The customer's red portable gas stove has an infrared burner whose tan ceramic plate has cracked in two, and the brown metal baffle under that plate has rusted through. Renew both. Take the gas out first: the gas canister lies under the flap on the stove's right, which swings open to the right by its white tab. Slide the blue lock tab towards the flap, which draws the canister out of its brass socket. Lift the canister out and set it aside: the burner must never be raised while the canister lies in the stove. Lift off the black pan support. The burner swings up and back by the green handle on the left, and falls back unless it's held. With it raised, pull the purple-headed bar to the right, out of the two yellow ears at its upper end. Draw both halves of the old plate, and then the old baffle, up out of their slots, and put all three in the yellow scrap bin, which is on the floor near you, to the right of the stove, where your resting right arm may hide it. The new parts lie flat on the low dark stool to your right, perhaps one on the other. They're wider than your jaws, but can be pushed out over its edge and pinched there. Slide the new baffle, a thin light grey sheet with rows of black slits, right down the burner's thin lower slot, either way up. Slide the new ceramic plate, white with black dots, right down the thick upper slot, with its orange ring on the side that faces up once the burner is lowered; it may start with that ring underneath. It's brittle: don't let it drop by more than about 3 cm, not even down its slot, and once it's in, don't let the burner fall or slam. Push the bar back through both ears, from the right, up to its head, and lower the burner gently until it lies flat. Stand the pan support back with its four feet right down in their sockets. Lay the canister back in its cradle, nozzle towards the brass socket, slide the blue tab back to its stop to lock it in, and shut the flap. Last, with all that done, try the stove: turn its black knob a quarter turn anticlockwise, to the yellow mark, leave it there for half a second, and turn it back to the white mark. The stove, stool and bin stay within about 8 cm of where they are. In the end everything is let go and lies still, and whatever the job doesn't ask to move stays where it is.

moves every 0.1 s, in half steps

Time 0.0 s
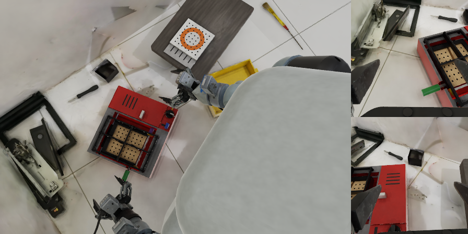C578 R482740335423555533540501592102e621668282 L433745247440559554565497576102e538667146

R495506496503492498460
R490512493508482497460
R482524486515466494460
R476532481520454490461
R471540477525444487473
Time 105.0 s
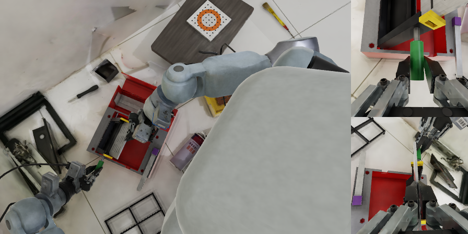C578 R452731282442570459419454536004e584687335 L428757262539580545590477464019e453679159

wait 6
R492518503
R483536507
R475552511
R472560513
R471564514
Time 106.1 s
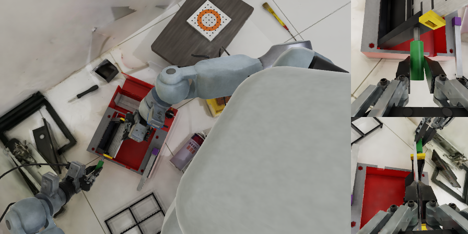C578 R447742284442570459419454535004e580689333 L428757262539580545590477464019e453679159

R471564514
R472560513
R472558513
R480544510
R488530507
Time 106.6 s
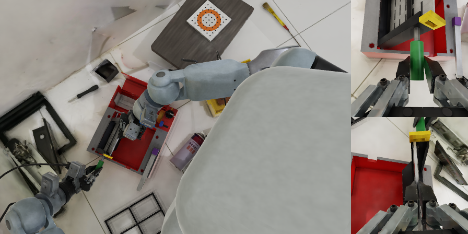C578 R441754287442570459419454535004e574693331 L428757262539580545590477464019e453679159

R491520504
R492516503
R496510501500500500517
R498504501500500500517
R500500500500500500515
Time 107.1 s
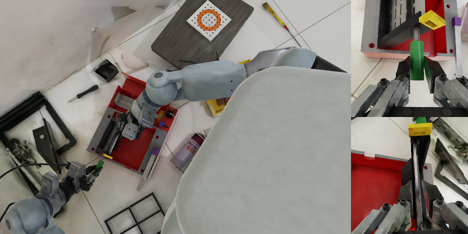C578 R440757288442570459419454536016e573693330 L428757262539580545590477464019e453679159

R500500500500500500505
hold
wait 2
R511482495
R520462490
R546434506500500497508
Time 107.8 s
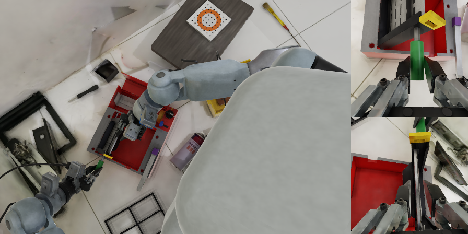C578 R441754287442571459419454535021e574692331 L428757262539580545590477464019e453679159

R564416523501502494508
R574434567505506486506
R579458598506508481500
R578474624509510479500
R579476625509510479500
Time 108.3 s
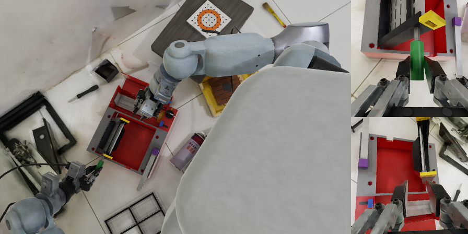C578 R462740307452580465414465538028e588678343 L428757262539580545590477464019e453679159

R580478623509510479500
R581480624510512480500
R578484627511512482500
R578488627513510481500
R575494629515510484500
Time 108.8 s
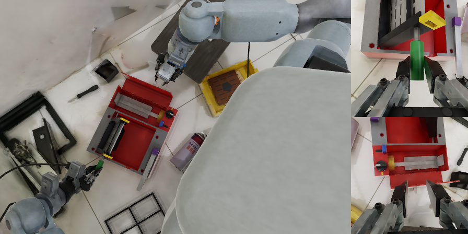C578 R479736334462589475413476543028e598661353 L428757262539580545590477464019e453679159

R574496632517512485500
R572502633521514487500
R569506635523512488500
R570512632525512489500
R566514635527512493500
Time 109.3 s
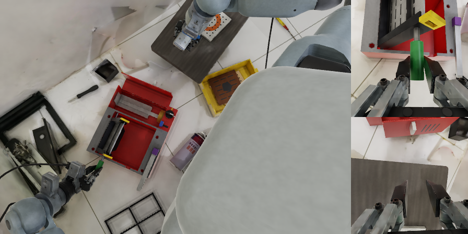C578 R497737371470595498416475548028e606643357 L428757262539580545590477464019e453679159

R565518633528512494500
R564520634529512496500e520474493
R560520632529512496500e515482494
R560522630529512496500
R552518611525512497500
